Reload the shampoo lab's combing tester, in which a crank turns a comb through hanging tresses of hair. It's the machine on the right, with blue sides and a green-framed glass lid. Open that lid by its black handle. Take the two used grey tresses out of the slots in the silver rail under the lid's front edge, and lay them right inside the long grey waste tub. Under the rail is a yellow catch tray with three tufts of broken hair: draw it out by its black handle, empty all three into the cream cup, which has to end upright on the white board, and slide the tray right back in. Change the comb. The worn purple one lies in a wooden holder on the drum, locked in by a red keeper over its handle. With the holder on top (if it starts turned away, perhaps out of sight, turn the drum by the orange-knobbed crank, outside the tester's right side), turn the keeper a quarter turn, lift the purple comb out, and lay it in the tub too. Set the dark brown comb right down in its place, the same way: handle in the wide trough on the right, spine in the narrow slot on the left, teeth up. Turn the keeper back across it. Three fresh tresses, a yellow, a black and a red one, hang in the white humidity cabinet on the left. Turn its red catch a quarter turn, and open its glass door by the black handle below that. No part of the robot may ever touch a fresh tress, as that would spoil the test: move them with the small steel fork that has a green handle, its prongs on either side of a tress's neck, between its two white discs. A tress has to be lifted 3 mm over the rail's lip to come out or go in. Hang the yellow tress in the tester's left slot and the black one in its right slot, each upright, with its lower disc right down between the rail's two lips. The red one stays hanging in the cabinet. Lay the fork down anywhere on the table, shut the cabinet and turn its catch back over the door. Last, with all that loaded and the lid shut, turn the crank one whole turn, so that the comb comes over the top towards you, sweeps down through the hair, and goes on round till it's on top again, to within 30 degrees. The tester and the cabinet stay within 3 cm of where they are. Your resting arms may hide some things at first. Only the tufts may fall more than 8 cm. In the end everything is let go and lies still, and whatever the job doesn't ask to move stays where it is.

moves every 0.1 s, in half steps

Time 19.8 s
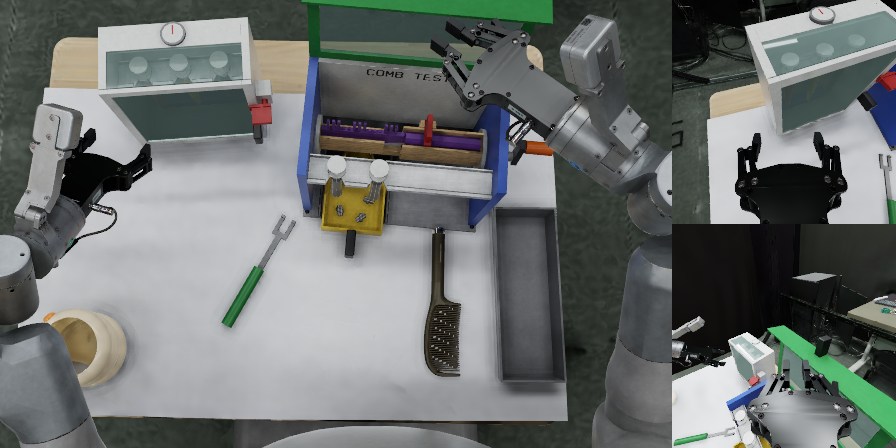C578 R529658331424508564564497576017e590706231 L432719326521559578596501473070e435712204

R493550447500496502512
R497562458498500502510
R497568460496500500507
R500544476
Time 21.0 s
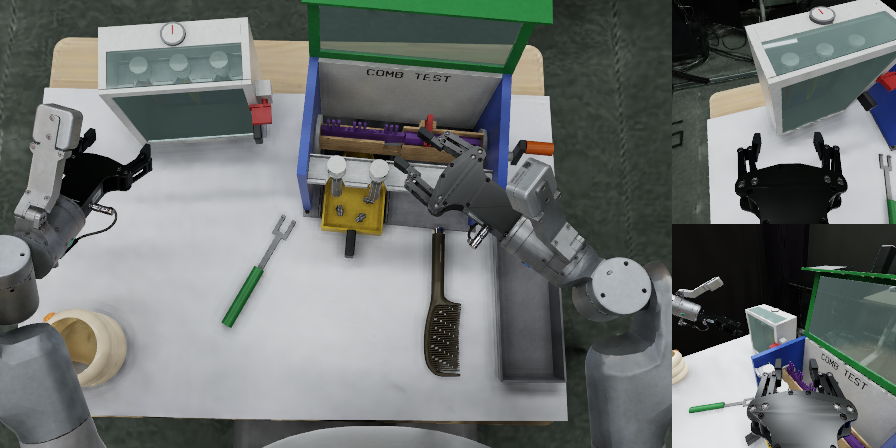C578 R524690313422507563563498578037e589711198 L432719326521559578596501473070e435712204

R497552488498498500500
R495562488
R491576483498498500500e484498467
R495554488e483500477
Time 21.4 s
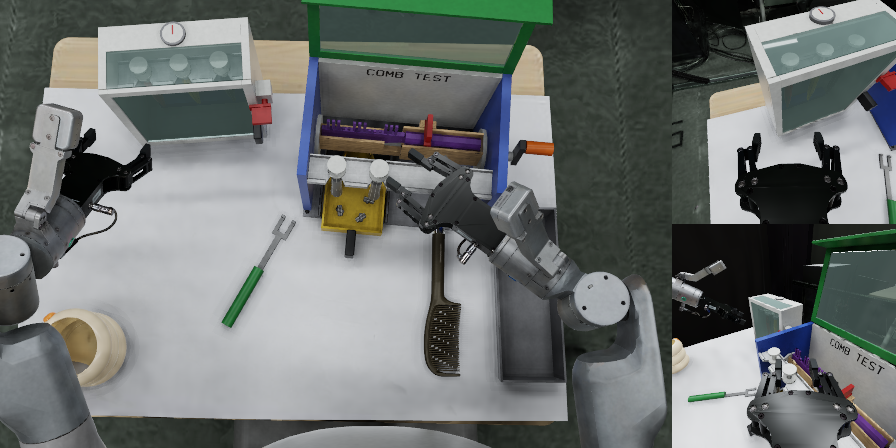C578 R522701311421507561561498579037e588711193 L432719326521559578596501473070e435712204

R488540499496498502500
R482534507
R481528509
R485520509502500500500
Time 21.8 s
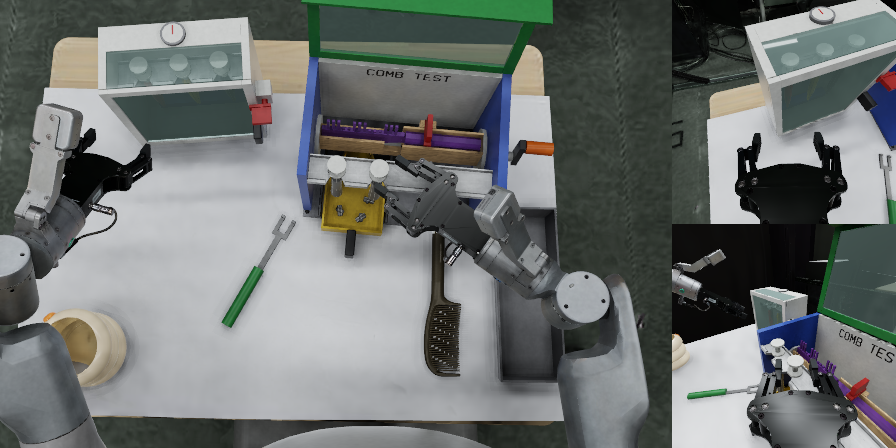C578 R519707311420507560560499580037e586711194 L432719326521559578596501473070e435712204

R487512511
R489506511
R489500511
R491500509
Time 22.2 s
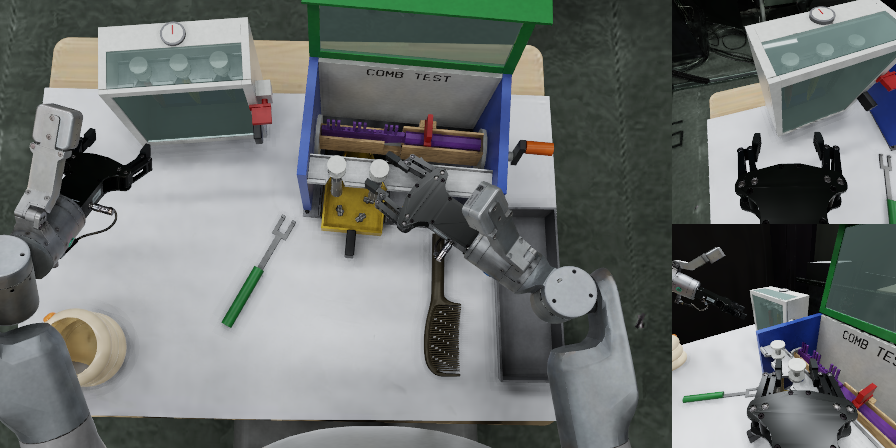C578 R517708313420506560560498580037e584712195 L432719326521559578596501473070e435712204

R493502510
R493502510
R491502509
R495502508
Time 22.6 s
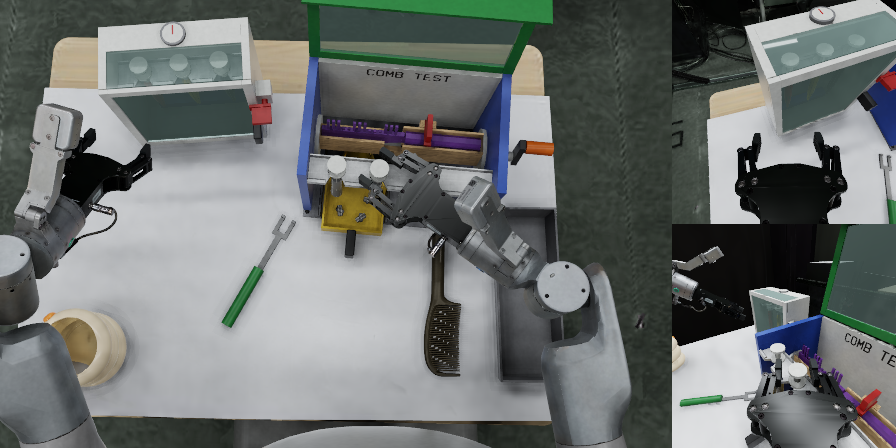C578 R514708314420506560560498580037e583712197 L432719326521559578596501473070e435712204

R500502504498500500492
R502502502498500500492
R502502502500500500484
R502502502500502500484
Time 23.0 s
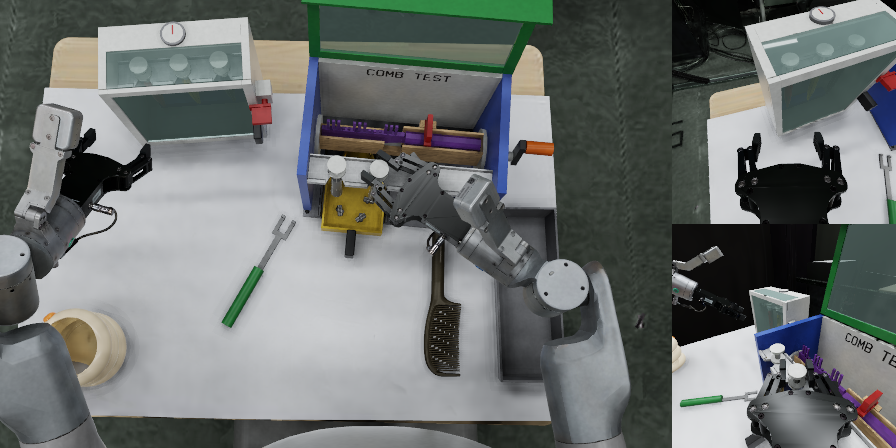C578 R514708315420507560560499580025e583712198 L432719326521559578596501473070e435712204

R502500502500502500484
R502500500500500500486e508498501
R502502500500500500492e508498501
R504504502500500498492
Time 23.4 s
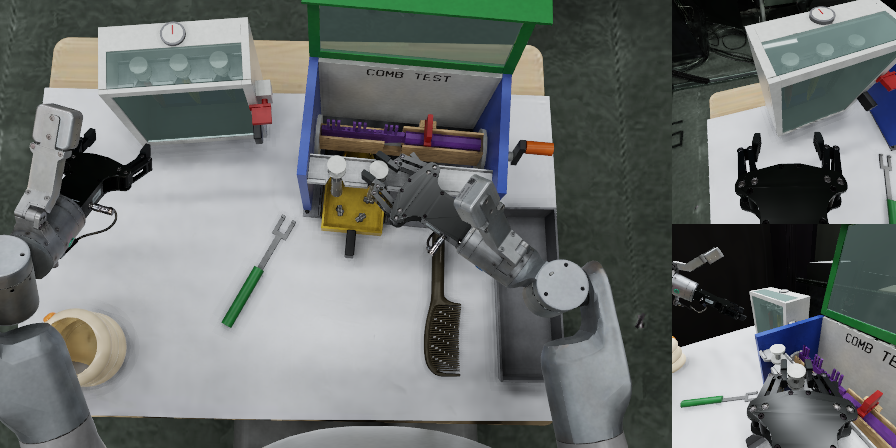C578 R514708315420506560560499580023e584712198 L432719326521559578596501473070e435712204

R504502502500502500492
hold
hold
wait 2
R501492492
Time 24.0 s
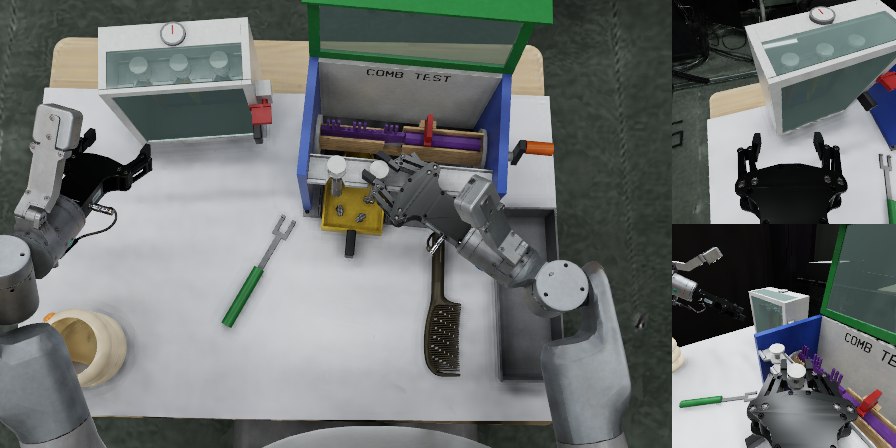C578 R514708314420506560560499580023e584712197 L432719326521559578596501473070e435712204

R499484484
R500490464
R501500448
R524506443496498500490
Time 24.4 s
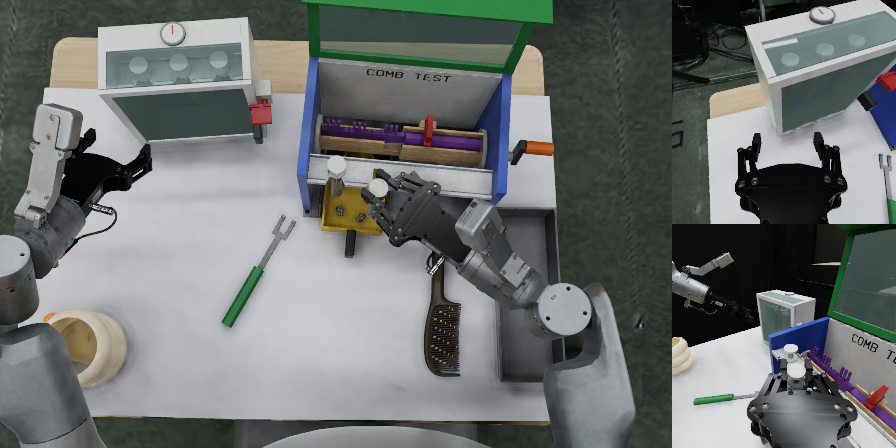C578 R515706307420506560560499580023e585711190 L432719326521559578596501473070e435712204

R548506447492498501490
R557506452492498501490
R555508454494498502490
R559506456494498500490
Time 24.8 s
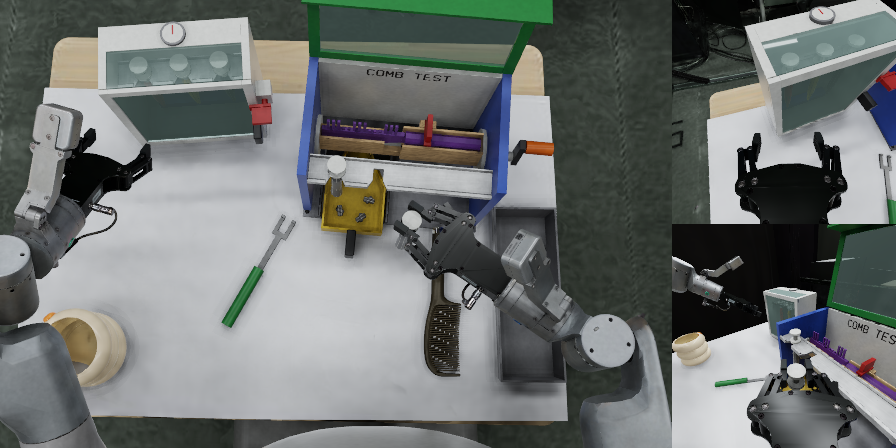C578 R525706297419506558559504581023e591706180 L432719326521559578596501473070e435712204

R561506456492498499490
R540506473
R540506473494500498490
R553502463
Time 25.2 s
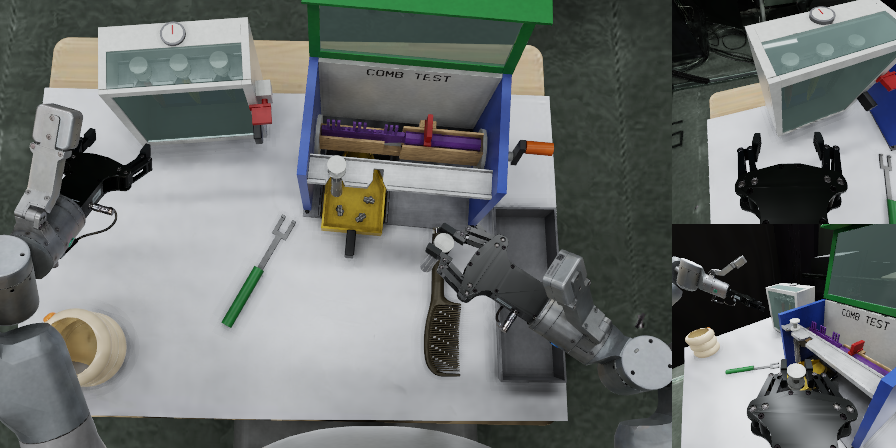C578 R535706290419508557558508581023e595702173 L432719326521559578596501473070e435712204

R563506460494500498490
R540506473494500498490
R540508473494502496490
R552506465494502498490
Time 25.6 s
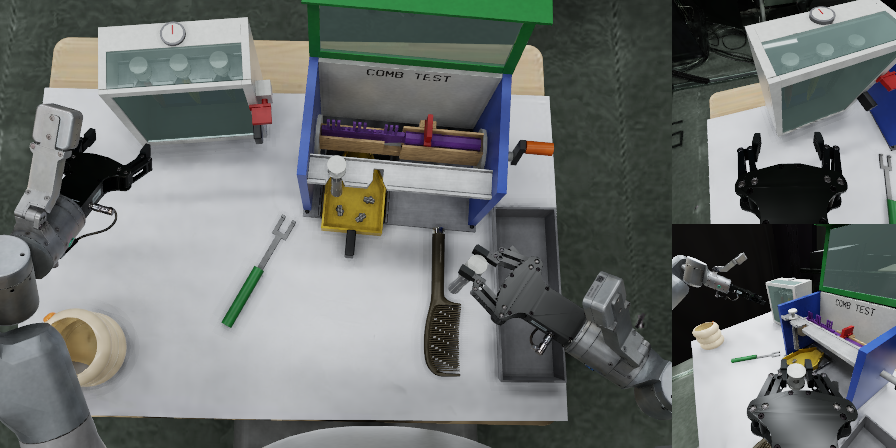C578 R545707283419511558559510580023e597696166 L432719326521559578596501473070e435712204

R563510460494502498490
R542508473494502496490
R542512473494504496490
R550510465494504498490
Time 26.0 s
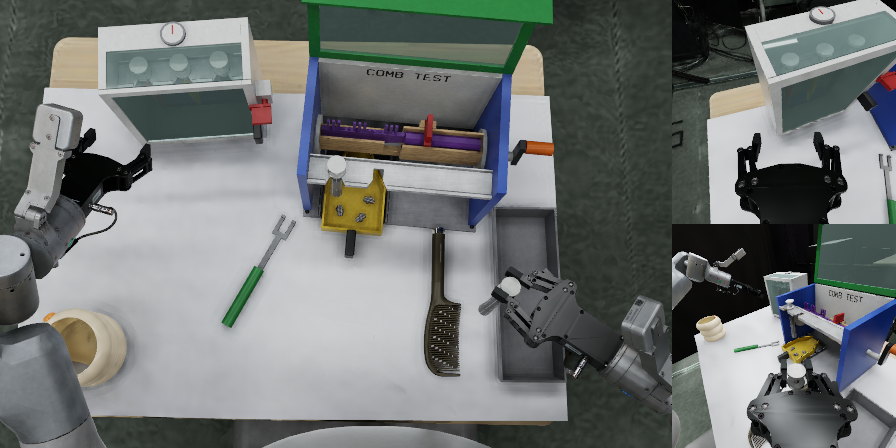C578 R553707278420514558560511579023e598691160 L432719326521559578596501473070e435712204

R559514462494504498490
R542510475
R534512478494504498490
R532510478496504498490e519466481
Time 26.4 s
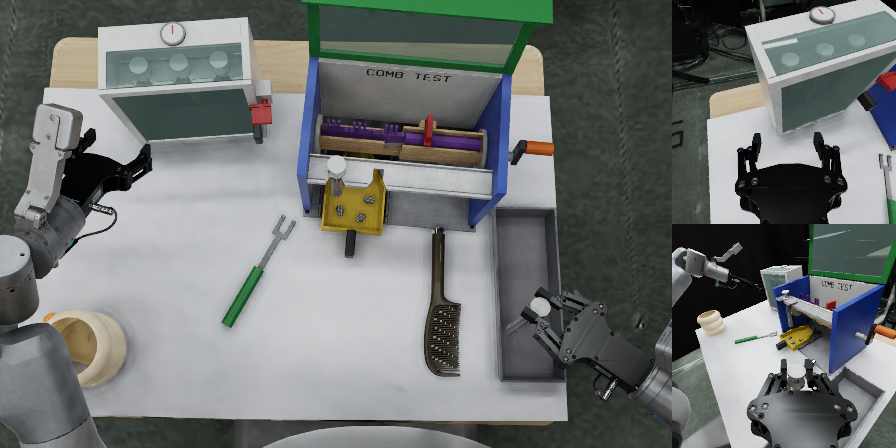C578 R563709272422516560562513577023e598686155 L432719326521559578596501473070e435712204

R529510480e525462482
R523512481494500498490
R519508485
R515506487498502498490
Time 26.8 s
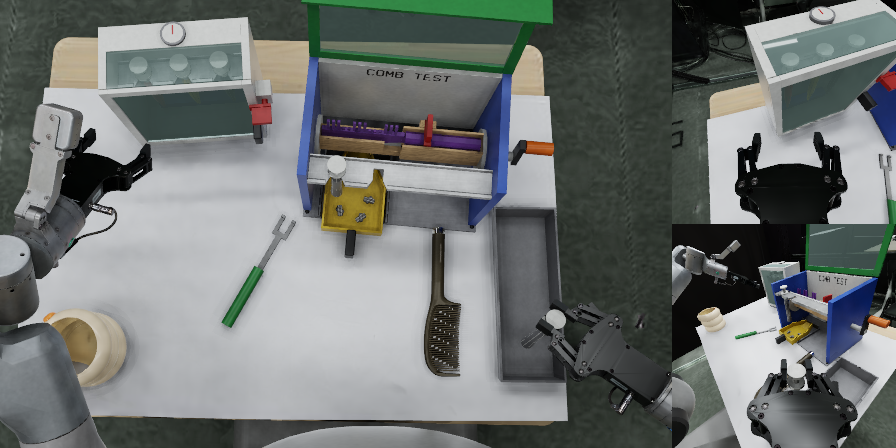C578 R568711268423518561563514576023e602681153 L432719326521559578596501473070e435712204

R515506491e514476493
R513504491e522474495
R511508491
R511506493496500500490
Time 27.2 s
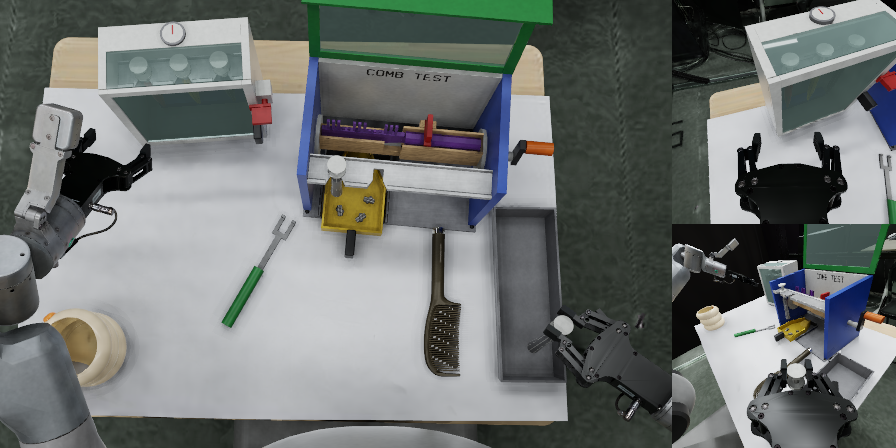C578 R570711267423519561564514576023e604677152 L432719326521559578596501473070e435712204

R511504493
R506504494
R502502498e514484499
Re514484499
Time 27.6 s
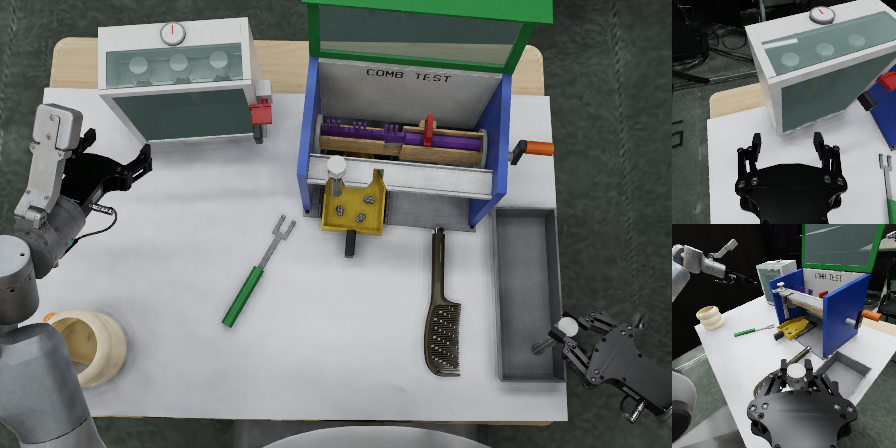C578 R571711266423519561564515575023e605676151 L432719326521559578596501473070e435712204

R498504496
hold
hold
hold
R511516511492508497490
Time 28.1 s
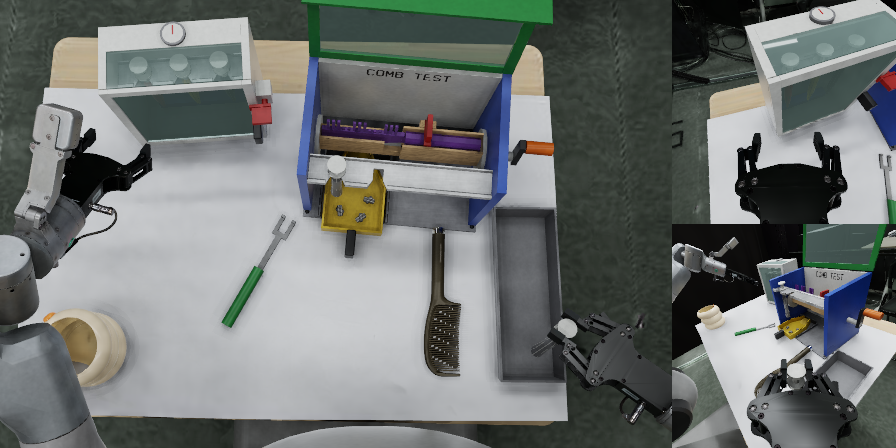C578 R571712266423519561564515575023e606675151 L432719326521559578596501473070e435712204

R525532522484516495490
R514542527480518495490
R502546532478520493490
R497544542482522493490
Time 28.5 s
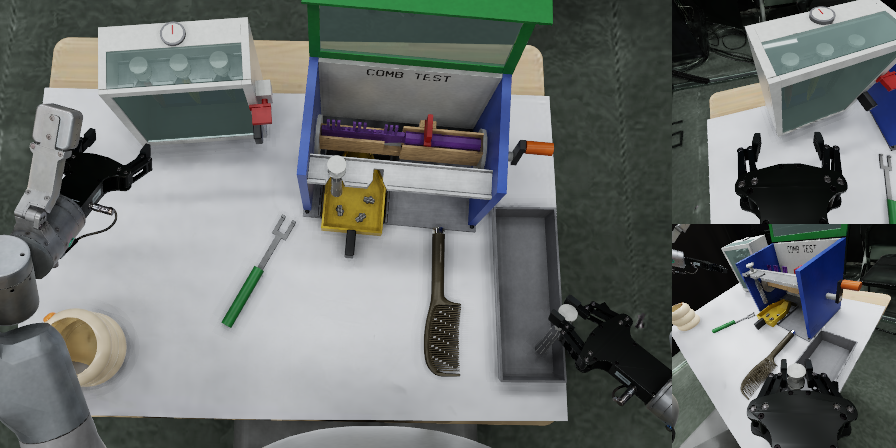C578 R575722273436534569576522561023e605677152 L432719326521559578596501473070e435712204

R497544546485522491490
R497544552487524491490
R496546554489524489490
R494520534496514496490
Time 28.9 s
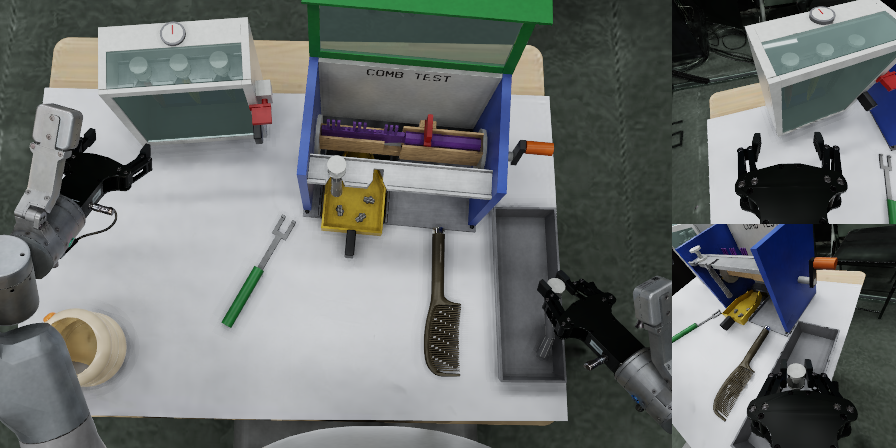C578 R575731282451545574587521545023e604683156 L432719326521559578596501473070e435712204

R494518528496510496490
R502532532492514493490
R498528534494512496490
R498524528494508496514
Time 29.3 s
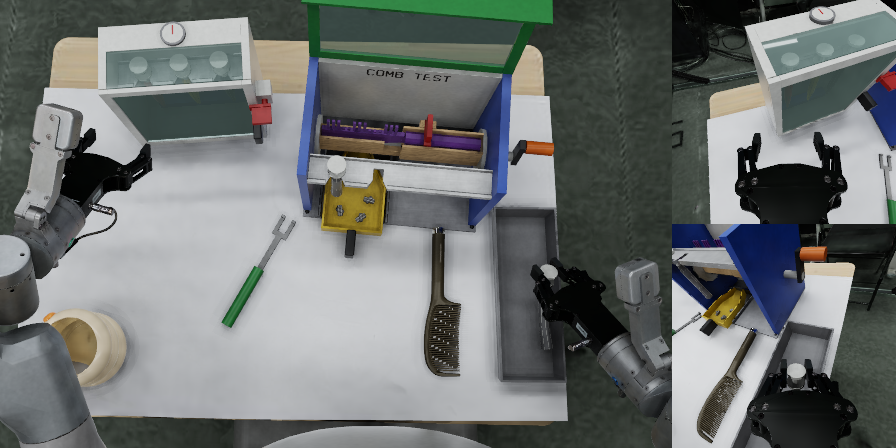C578 R575737288459551576591519536024e602688159 L432719326521559578596501473070e435712204

R499520522494506496510
R499516518496506498507e485524515
R499514514496504498500e483520511
R499512512498504498500
